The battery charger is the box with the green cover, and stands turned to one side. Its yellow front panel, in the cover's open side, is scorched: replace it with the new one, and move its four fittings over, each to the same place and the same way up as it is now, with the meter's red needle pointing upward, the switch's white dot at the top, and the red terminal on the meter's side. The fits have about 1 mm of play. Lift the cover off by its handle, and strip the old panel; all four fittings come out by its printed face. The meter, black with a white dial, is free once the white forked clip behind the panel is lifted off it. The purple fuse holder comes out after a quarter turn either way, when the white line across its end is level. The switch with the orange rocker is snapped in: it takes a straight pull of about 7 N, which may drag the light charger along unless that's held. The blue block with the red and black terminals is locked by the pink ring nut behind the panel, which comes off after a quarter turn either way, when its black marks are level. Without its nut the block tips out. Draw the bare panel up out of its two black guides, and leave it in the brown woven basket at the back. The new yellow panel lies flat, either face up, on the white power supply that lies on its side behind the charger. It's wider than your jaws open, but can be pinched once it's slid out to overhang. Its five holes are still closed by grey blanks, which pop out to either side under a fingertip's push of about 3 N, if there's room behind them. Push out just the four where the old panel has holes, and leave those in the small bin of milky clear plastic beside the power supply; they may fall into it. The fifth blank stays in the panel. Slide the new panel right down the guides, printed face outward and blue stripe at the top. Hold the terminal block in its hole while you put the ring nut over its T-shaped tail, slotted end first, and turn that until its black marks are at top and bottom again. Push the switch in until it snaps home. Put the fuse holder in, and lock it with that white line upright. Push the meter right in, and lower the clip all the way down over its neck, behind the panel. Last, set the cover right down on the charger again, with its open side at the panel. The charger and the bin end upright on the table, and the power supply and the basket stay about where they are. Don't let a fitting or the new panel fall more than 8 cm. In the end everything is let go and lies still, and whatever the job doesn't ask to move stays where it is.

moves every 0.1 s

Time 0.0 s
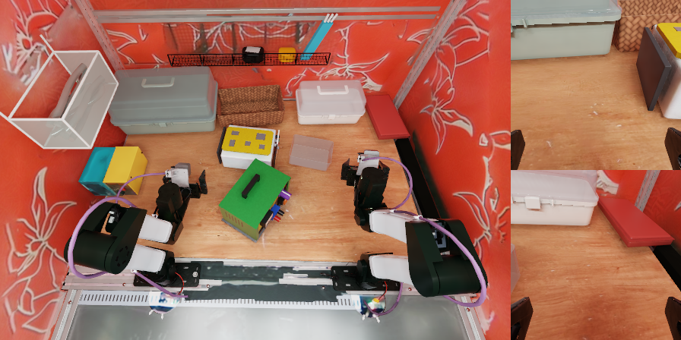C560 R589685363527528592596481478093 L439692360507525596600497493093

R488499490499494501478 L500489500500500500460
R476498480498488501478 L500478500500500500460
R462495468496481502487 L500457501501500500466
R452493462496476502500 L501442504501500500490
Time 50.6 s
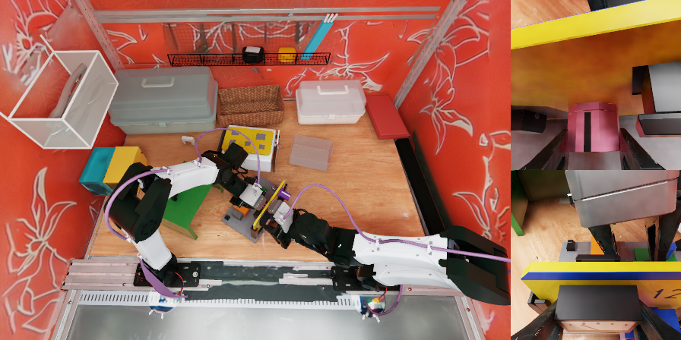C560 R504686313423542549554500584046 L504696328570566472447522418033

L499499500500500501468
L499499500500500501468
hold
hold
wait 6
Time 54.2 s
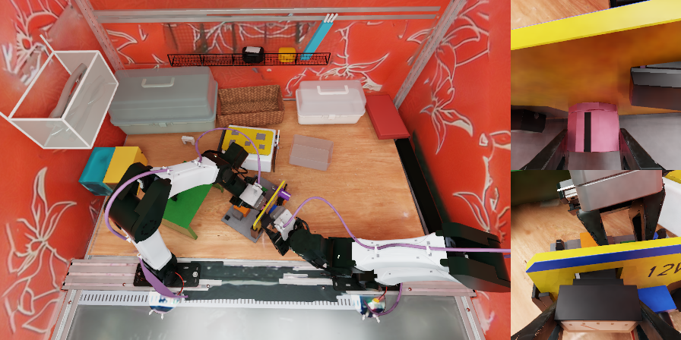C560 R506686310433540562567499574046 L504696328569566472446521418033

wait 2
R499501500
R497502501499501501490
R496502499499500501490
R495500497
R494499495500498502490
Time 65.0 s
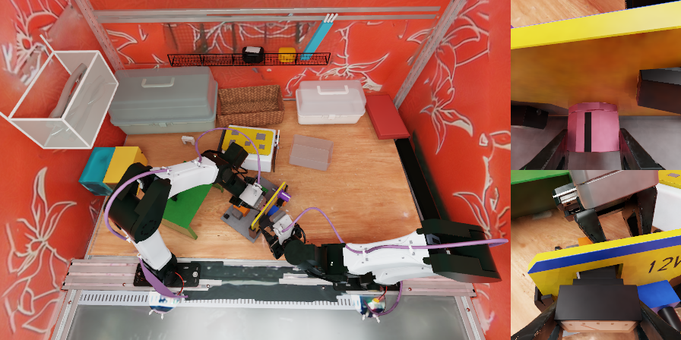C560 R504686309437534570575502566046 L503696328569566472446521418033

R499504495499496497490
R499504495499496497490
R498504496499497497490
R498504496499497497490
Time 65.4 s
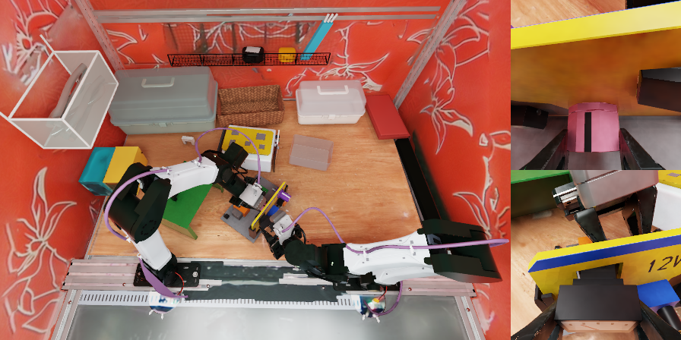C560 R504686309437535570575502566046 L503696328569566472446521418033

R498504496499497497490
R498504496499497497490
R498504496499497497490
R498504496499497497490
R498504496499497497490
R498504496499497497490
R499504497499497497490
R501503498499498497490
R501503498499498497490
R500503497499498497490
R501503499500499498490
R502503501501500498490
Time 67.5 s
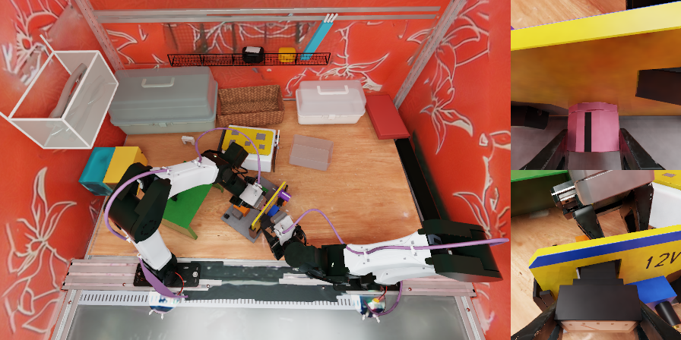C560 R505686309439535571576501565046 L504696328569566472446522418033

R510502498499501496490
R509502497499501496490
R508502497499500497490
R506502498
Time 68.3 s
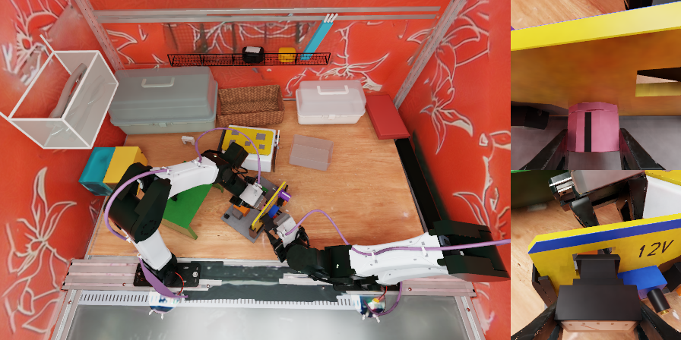C560 R508686307440537571576499565046 L504696328569566472446522418033

hold
hold
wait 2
R501502498498495498490
R502503497497491497490
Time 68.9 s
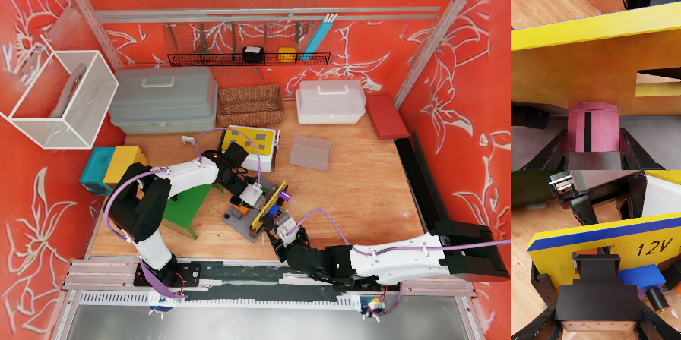C560 R509688307440540569575497566046 L504696328569566472446522418033

R504502496497489497490
R498489498498489503490
R486465500499490514490
R482456502500491518490
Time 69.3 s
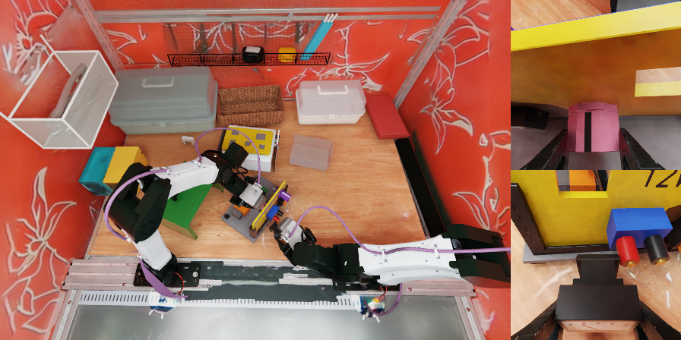C560 R516697305441555559566491574046 L504696328569566472446522418033

R483454501501490519490
R484454501502489518490
R484439500503489520490
R482422499504489521490
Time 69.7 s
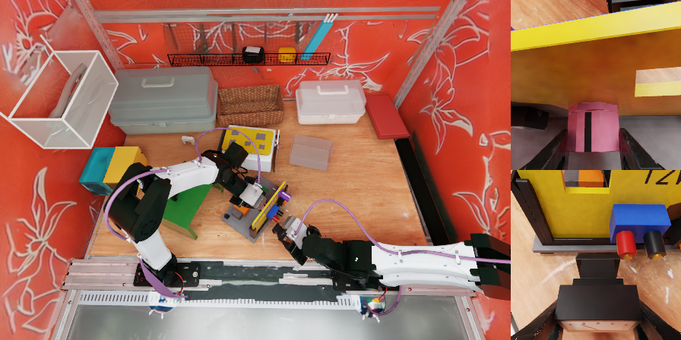C560 R519696303436558551559496580046 L504696328569566472446522418033

R487411507505490519490
R490400516505492517490
R501409525505493515490
R510425525505491513490
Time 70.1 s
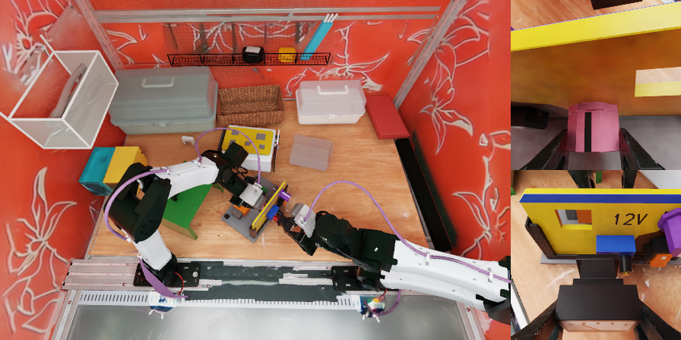C560 R523683307434559546557500582046 L504696328569566472446522418033

R517441520506488513490
R517444514508486514490
R511442514511483515490
R507441517513482514490
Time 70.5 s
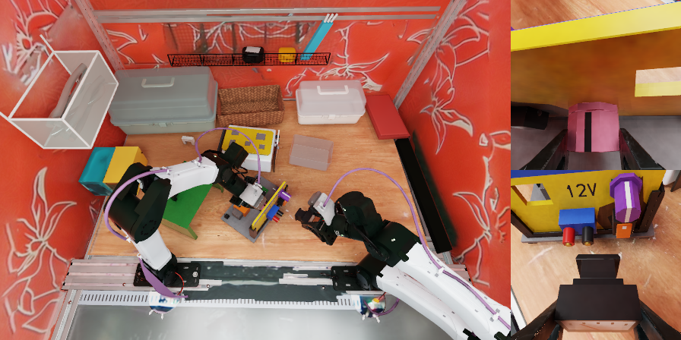C560 R537682312435565539558509581046 L504696328569566472446522418033

R509442525516481511490
R512448530517480507490
R520456536519479505490
R527464541521478504490
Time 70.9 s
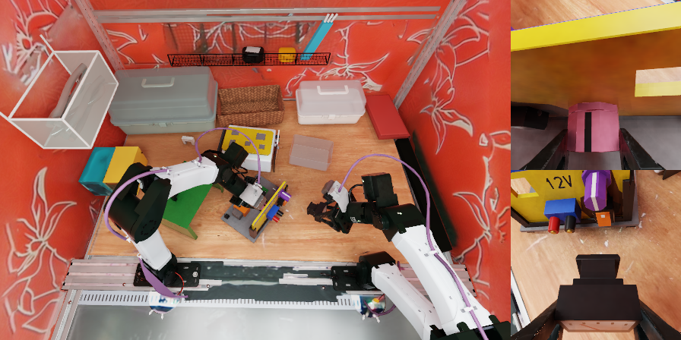C560 R547681317432568528552519583046 L504696328569566472446522418033

R525492538524480506490
R521519535527482507490
R509533527529484506490
R503537527530488504490
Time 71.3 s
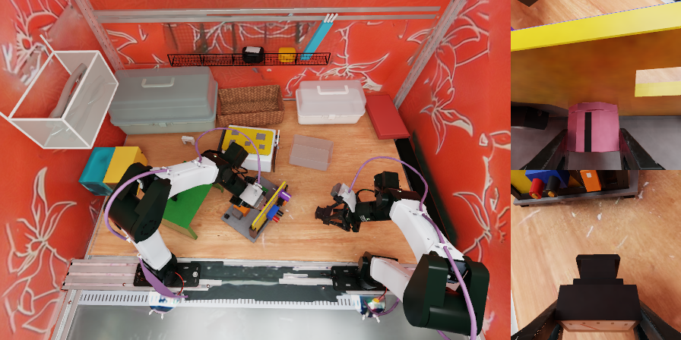C560 R553695317425564516542528586046 L504696328569566472446522418033

R500523534532491502490
R501512541533495501490
R503503545532497501490
R504503544530498500490
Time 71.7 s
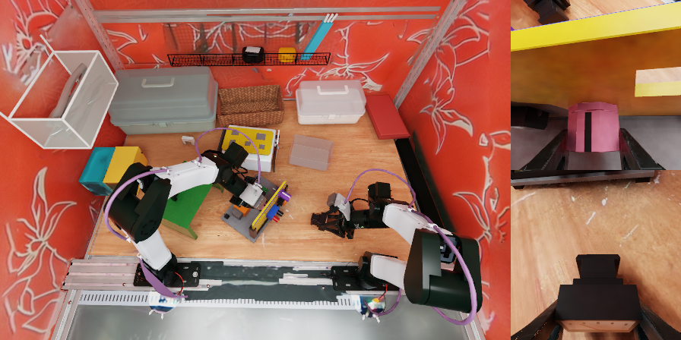C560 R551703317420558517536523590046 L504696328569566472446522418033

R507502539525499497490
R509501535522500494490
R513502531518502489490
R514503529516503487490
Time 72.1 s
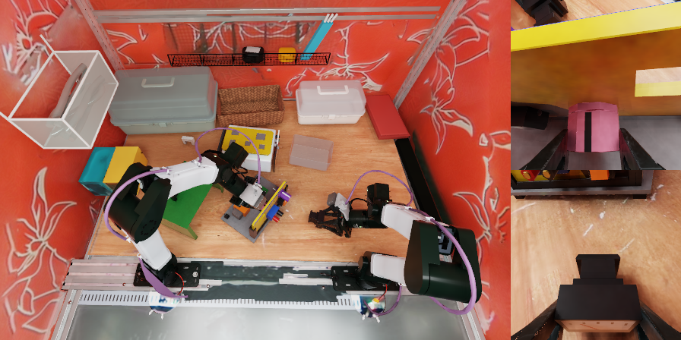C560 R550704318417553519534520592046 L504696328569566472446522418033

R515503529516503486490
R515503529516503487490
R515503530515503487490
R515503530514503487490
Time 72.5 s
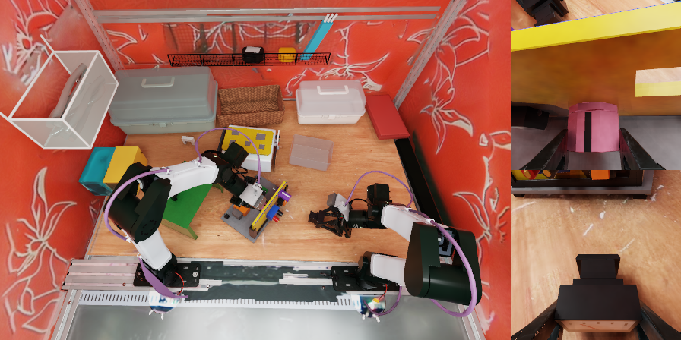C560 R550704318417553519534519592046 L504696328569566472446522418033

R515503529514503487490
R515503530514503487490
R515503530514503487490
R515503530514503487490
R515503530514503487490
R515503530515503487490
R515503530514503487490
R515503530514503487490
R515503530514503487490
R500500500500500500490
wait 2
R502501505503500498490
R504502508504500497490
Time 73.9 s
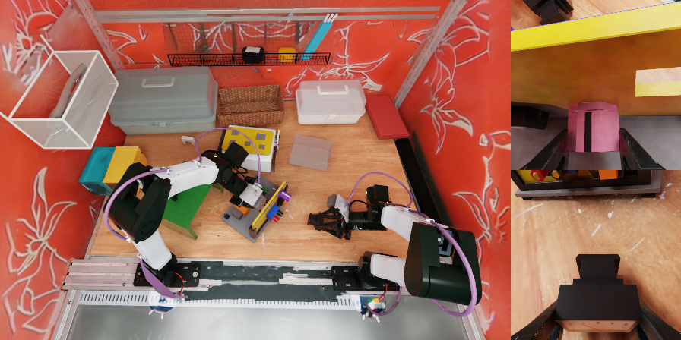C560 R549704316416551517533523592046 L504696328569566472446522418033

R503501507504500497490
R501501503502500499490
R501500501501500499490
R501500502
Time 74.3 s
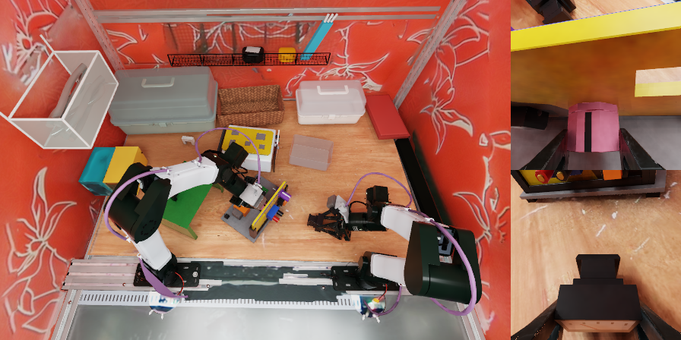C560 R549703315415550516532526591046 L504696328569566472446522418033

R502500505503500498490
R503501508504500497490
R504501509505500497490
R504501509505500496490
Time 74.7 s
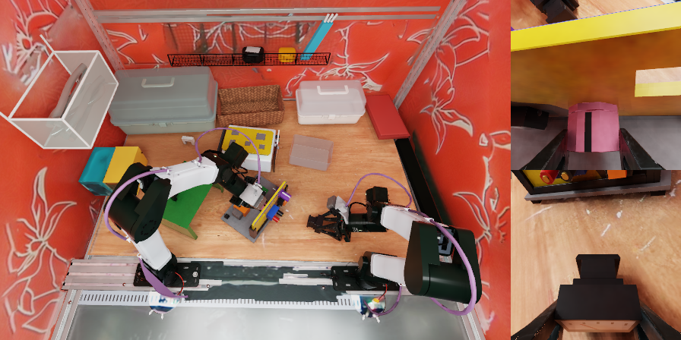C560 R548703314414550515532528591046 L504696328569566472446522418033

R504501509505500496490
R504501510506500496490
R504501510506500496490
R504501510506500496490
R504501510506500496490
R504501510506500496490
R504501510506500496490
R504501510506500496490
R504501510506500496490
R511501523512502491490
R517500535517504486490
R521501544521504483490
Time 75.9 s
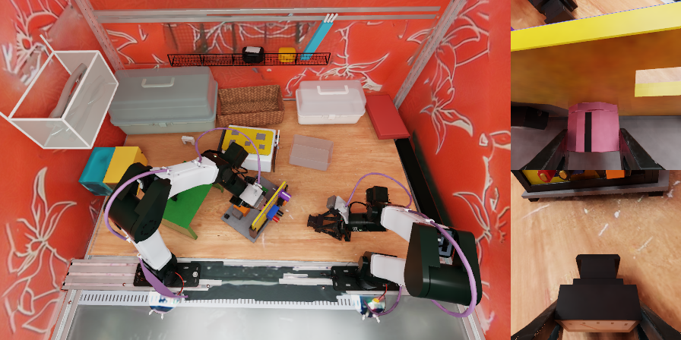C560 R549704315416552517532523592046 L504696328569566472446522418033

R524501550524505480490
R521500544519504484490
R517500534514504487490
R511500522509503492490
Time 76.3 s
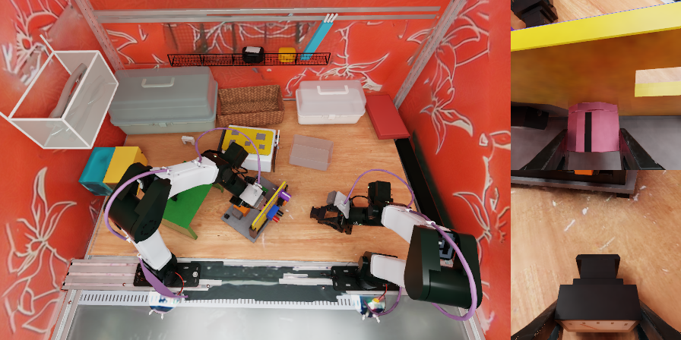C560 R552704322422557525535508593046 L504696328569566472446522418033

R506501513505502495490
R505501511504502496490
R505501510503502497490
R506501510503502497490
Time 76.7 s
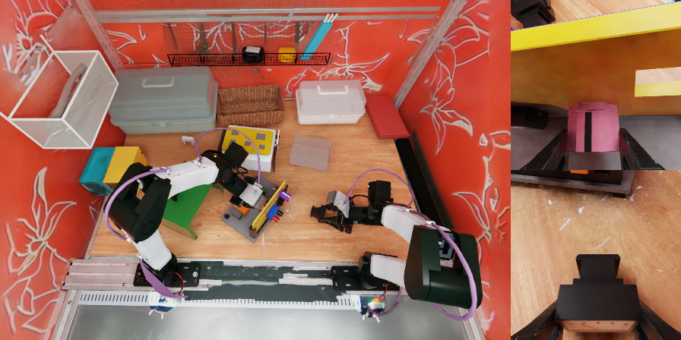C560 R552704323422557526535506593046 L504696328569566472446522418033

R505501510502502497490
R505501510502502497490
R505501510502502497490
R505501510502502497490
R505501510502502497490
R505501510502502497490
R505501510502502497490
R505501510502502497490
R505501510502502497490
R505501510502502497490
R505501510502502497527
R505501510502502497527
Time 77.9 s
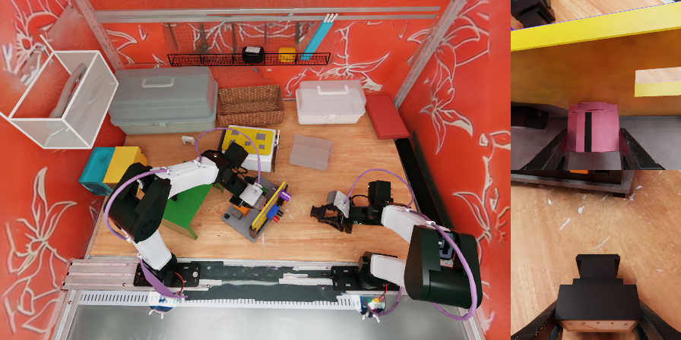C560 R553706323424559526536506593058 L504696328569566472446522418033

R505501510502502497525
R500493509504500501500
R497489508505500504500
R497489507504499504500
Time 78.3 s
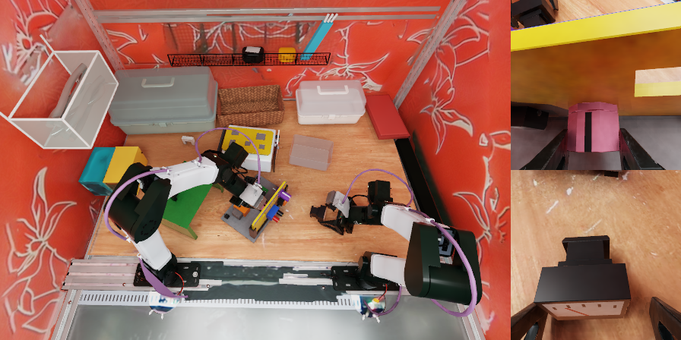C560 R555708324427563526538505592071 L504696328569566472446522418033

R497489506504499504500
R499477505504499504500
R501464504504499504500
R497455503508500502500
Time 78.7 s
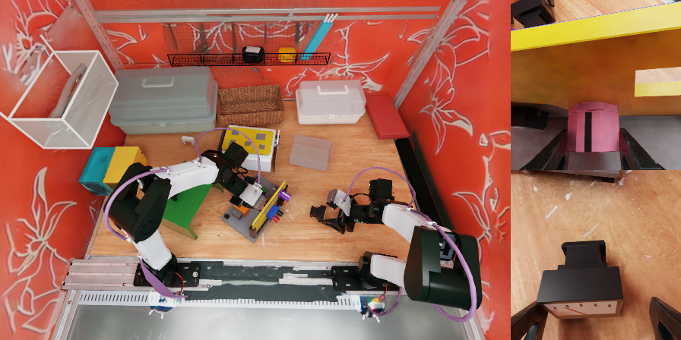C560 R555704325428563528539504592071 L504696328569566472446522418033

R491453500511500500500
R479463494515500498500
R471471492517502498500
R468480493518505497500
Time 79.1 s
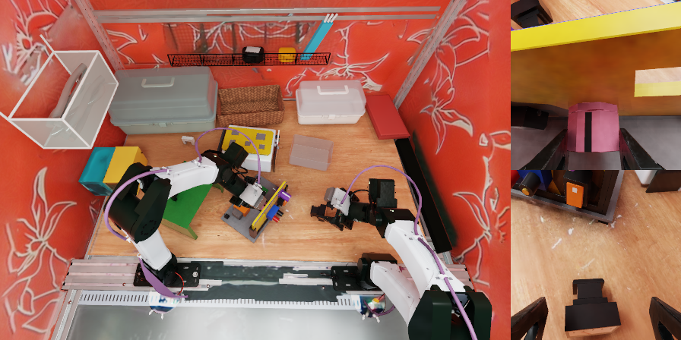C560 R550693324430560539536483592071 L504696328569566472446522418033

R471487496518508497500
R475486504518510497500
R478485509519512497500
R481485511520513497500
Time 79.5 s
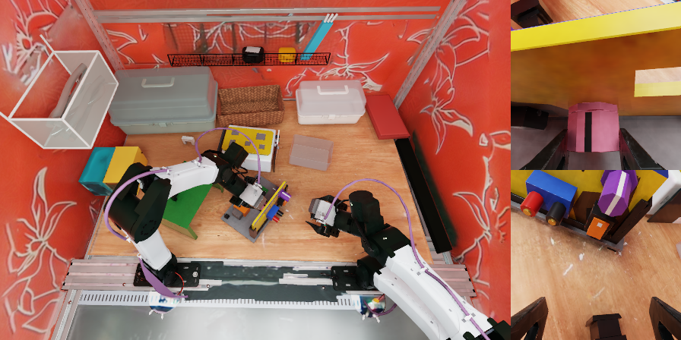C560 R539690320434557550534464587071 L504696328569566472446522418033

R481483512522514497500
R481479513524514497500
R480476514526515497500
R480475514527515497500
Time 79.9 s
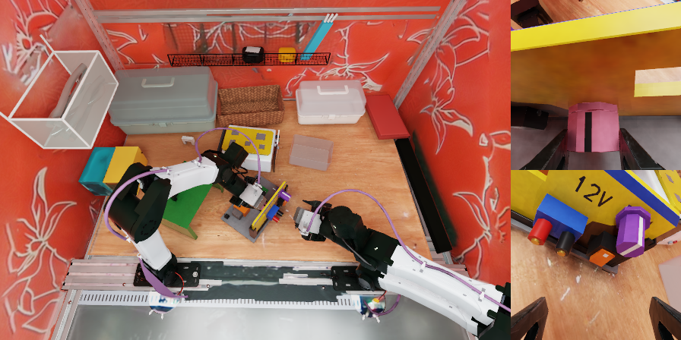C560 R530688319441551562532445577071 L504696328569566472446522418033

R480474514527515498500
R489475515521513502500
R496475515515511506500
R502476513510509508500
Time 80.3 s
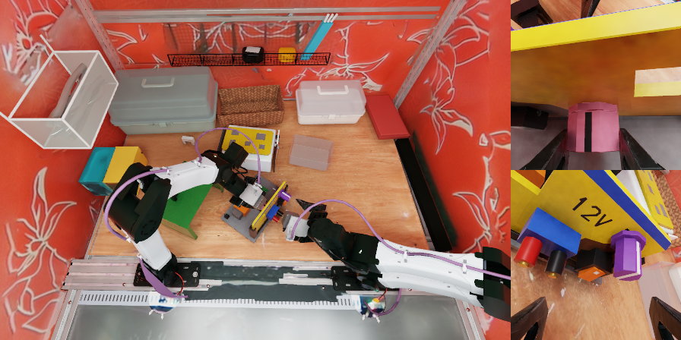C560 R526687321450544574534431564071 L504696328569566472446522418033

R500480508507505508500
R499486504505502506500
R498488503504501506500
R497490501503500505500
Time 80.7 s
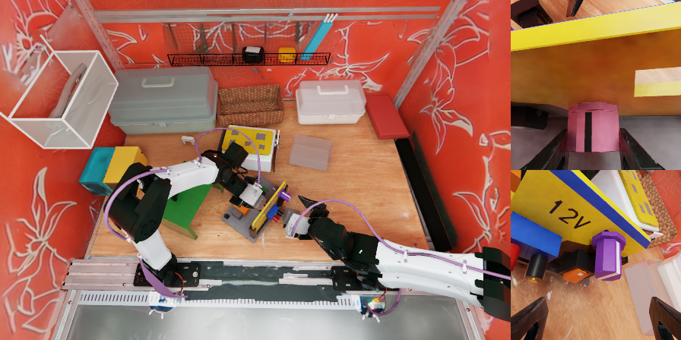C560 R527685322452541578537430560071 L504696328569566472446522418033

R497491501503499505500
R497492500502499504500
R497492500502499504500
R496492500502499504500
R497492500502499504500
R497492500502499504500
R497492500502499504500
R497492500502499504500
R497492500502499504500
R497493500502499504500
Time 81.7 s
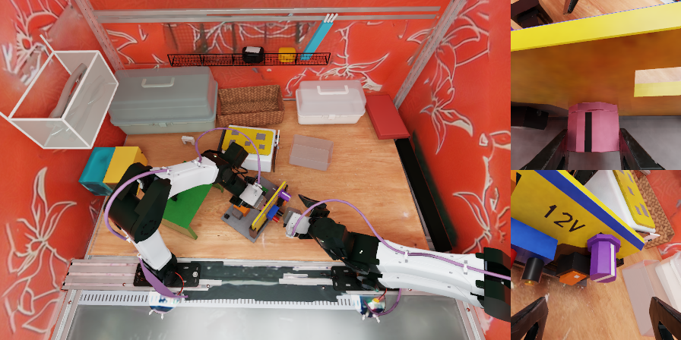C560 R527683323451539578539430559071 L504696328569566472446522418033

R497495500502499503500
R498498499
hold
hold
